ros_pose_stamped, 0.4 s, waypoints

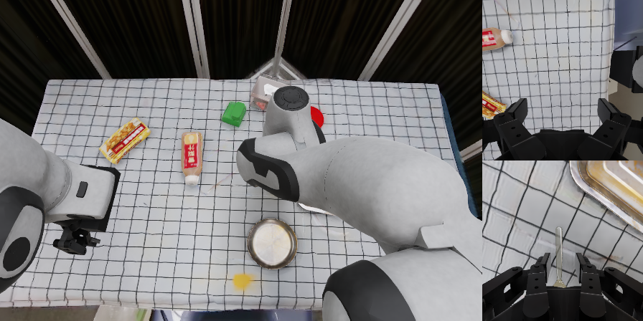R 565 -109 46, 0 0 -100, -90 -43 0, 31. L 325 242 300, -2 -1 -100, -100 2 2, 85. Camera 232 -25 857, 37 1 -93, 6 -100 1
right_pose: {position: {x: 0.5646, y: -0.1094, z: 0.0465}, orientation: {x: 0.846, y: -0.534, z: 0.000, w: 0.003}}
right_gripper: {position: 0.0315}
left_pose: {position: {x: 0.3249, y: 0.2422, z: 0.2999}, orientation: {x: 0.698, y: -0.716, z: -0.004, w: 0.008}}
left_gripper: {position: 0.0850}

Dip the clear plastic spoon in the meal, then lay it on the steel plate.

right_pose: {position: {x: 0.5692, y: -0.1072, z: 0.0221}, orientation: {x: 0.845, y: -0.535, z: 0.003, w: 0.001}}
right_gripper: {position: 0.0316}
